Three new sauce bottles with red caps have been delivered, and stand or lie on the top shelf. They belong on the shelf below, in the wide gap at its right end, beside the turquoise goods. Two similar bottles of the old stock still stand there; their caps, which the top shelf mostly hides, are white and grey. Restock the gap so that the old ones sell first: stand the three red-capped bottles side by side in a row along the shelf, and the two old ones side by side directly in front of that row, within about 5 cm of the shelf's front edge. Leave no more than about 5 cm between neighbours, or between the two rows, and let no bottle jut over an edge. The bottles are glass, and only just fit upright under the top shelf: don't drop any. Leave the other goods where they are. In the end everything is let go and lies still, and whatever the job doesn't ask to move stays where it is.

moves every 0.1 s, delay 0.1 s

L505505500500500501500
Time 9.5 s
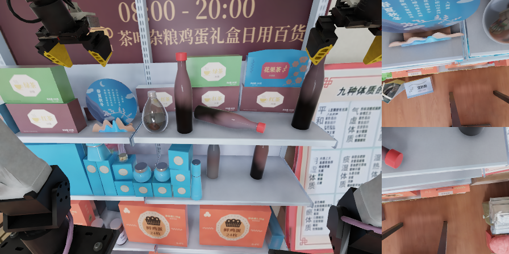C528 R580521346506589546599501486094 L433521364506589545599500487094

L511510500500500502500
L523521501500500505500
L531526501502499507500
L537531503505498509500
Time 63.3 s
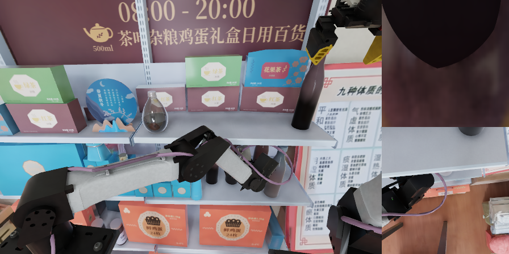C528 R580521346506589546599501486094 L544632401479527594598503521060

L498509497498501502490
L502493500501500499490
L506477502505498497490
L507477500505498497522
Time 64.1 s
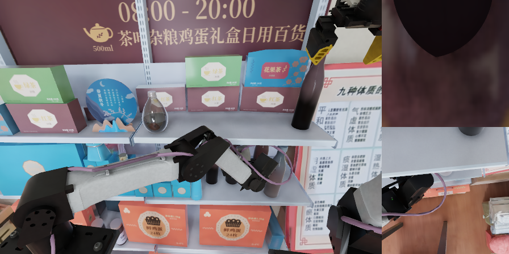C528 R580521346506589546599501486094 L543633401479527594598501521080

L515476468504498498500
L522470457505501497500
L523468450505504497500
L523467453504509497514
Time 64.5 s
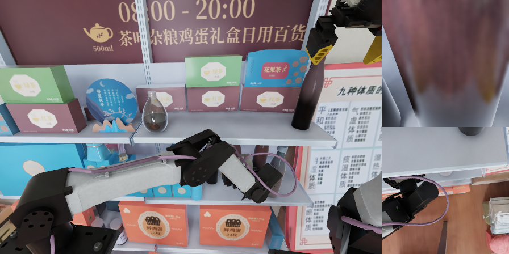C528 R580521346506589546599501486094 L544639388482530594598507517080

L527462460504512495514
L533459470503516492508
L540459474502520491500
L543459476502523491500
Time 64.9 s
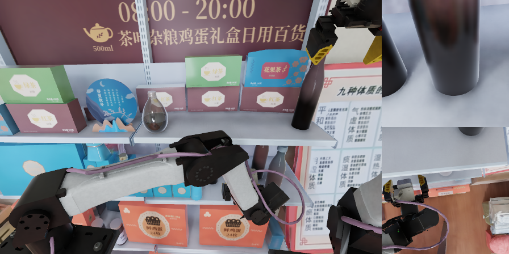C528 R580521346506589546599501486094 L545641374495534594599511501094

L545460476503526490500
L548458474504528490500
L550454474505530488500
L550450478506528487500
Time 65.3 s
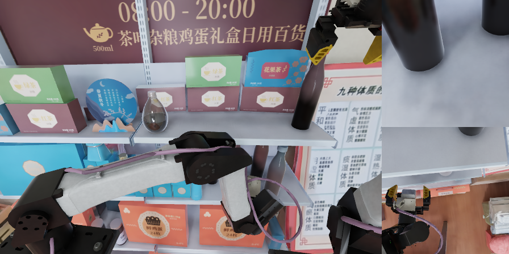C528 R580521346506589546599501486094 L549644366519538590596511475094

L548447481507526487500
L545446486507521487500
L541447488507517487500
L536449492507511488500
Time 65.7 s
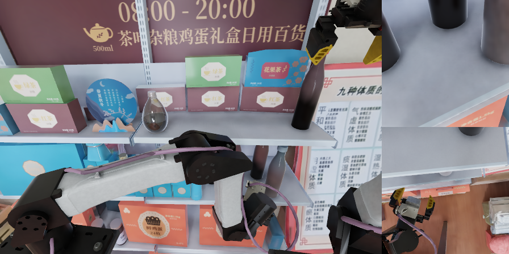C528 R580521346506589546599501486094 L555643361540538583588509454094

L531451496506506489500
L528453498506503490500
L525455499505502490500
L524455499505501490500
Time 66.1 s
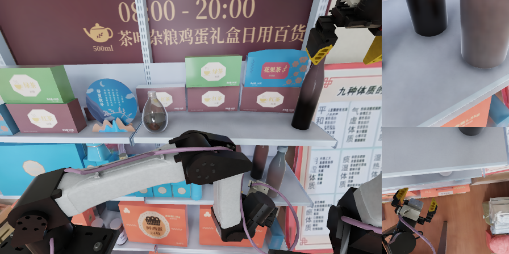C528 R580521346506589546599501486094 L557642360545537582586508449094

L523456500505501490500
L521460500504500491500
L514470502503499493500
L505485502502499497500
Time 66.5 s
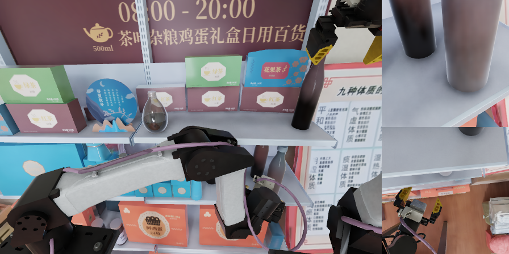C528 R580521346506589546599501486094 L563631359549530582585502448094

L499497503
L496504502
L496505502
L497505501
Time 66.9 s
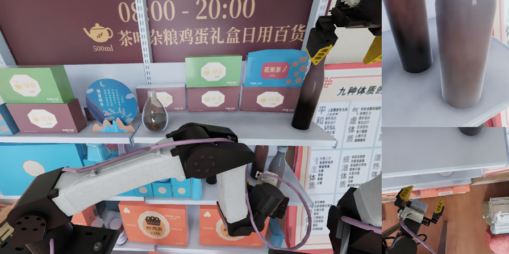C528 R580521346506589546599501486094 L564629360549528583586502449094

L497505501
L498505500
L498505500
L498505499
L498505499
L498504499
L498504500
L498504500
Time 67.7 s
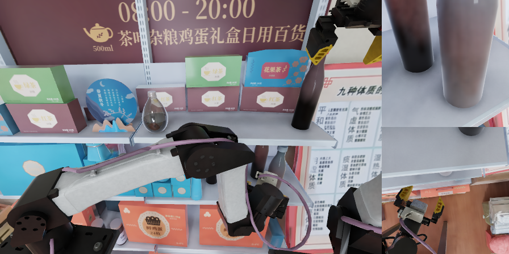C528 R580521346506589546599501486094 L563630360549529583586502449094

L499503499
L499503499
L499503500
L499503500
L507503503500505501500
L516502505501510501500
L527502516501514501500
L534502527502517500500
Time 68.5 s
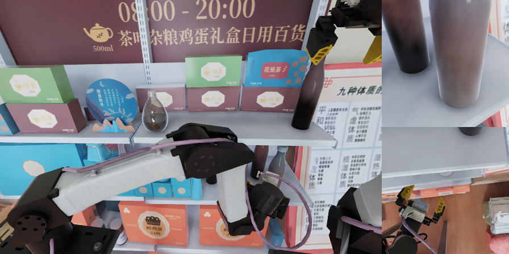C528 R580521346506589546599501486094 L567630361553528580583503444094

L534504536501514501500
L533507538501511502500
L530508531500507503500
L528509524499505503500
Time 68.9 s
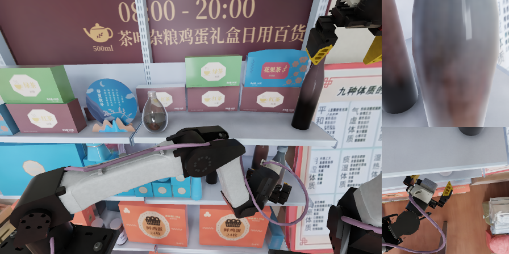C528 R580521346506589546599501486094 L576629376559525577579503439094

L522509517499504503500
L517507514499503502500
L512506510499503501500
L508503510500502499500
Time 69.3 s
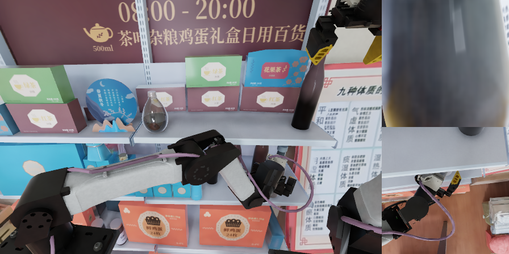C528 R580521346506589546599501486094 L583629381560525576578503437094

L505502507
L503502504
L503502501
L503501501
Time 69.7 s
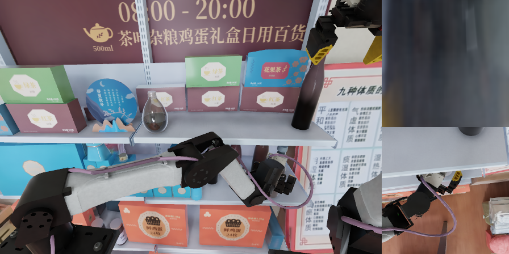C528 R580521346506589546599501486094 L583629383560525576578503437094

L503500501
hold
hold
hold
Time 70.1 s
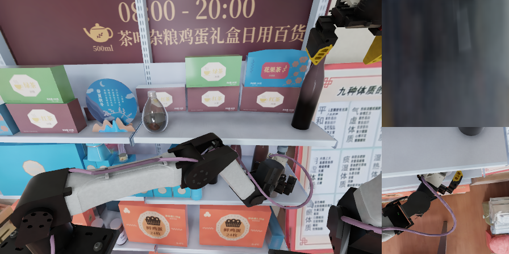C528 R580521346506589546599501486094 L584630383561525575577502436094

hold
hold
hold
L500499500500499500460
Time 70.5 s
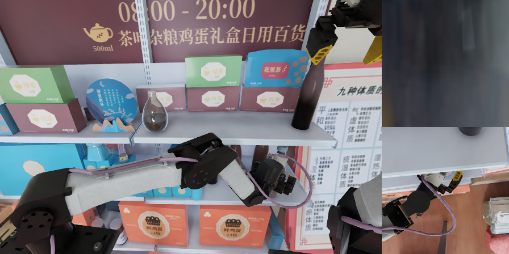C528 R580521346506589546599501486094 L584630383562524575577502436094

L500499500500499500460
L500499500500500500460
L500500499500500500460
L500500500500500500460
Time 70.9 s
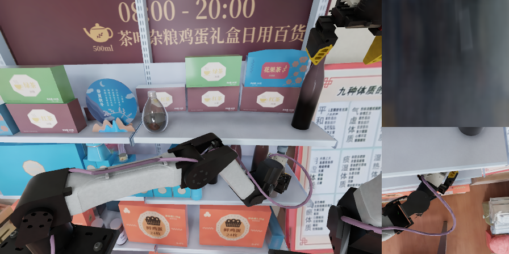C528 R580521346506589546599501486094 L584629383562524575577502436060

L500500500500500500460
L504481502502499495490
L508462505504498490490
L511444507506498485490
L514426508508497480490
L510429508508494481490
L507431508507491481490
L498435510506485483490
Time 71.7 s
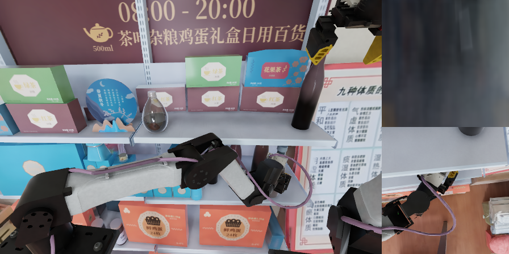C528 R580521346506589546599501486094 L584629383561524576578502437060

L491440510505479484490
L484443509504474485490
L479445509503471485490
L474448508503469486490
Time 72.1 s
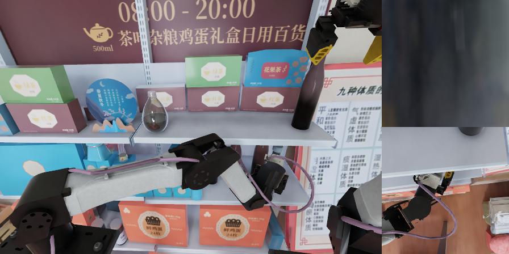C528 R580521346506589546599501486094 L578629383547523585587502452060

L470451508503468487490
L466453508503467488490
L463455507504467489490
L460457507504467490490
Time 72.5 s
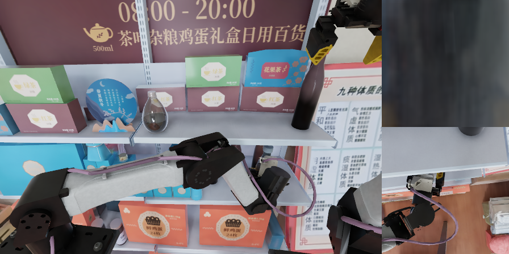C528 R580521346506589546599501486094 L567629382524523594597502475060

L458458507505467491490
L457459506505469492490
L457460505506470493490
L458460505507473493490
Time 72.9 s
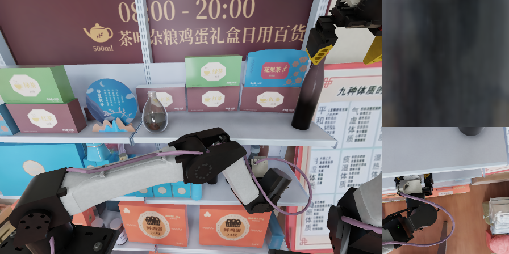C528 R580521346506589546599501486094 L554629382500523597600502499060

L459460504508475494490
L458460506509476495490
L458460509509477496490
L458460511510478497490
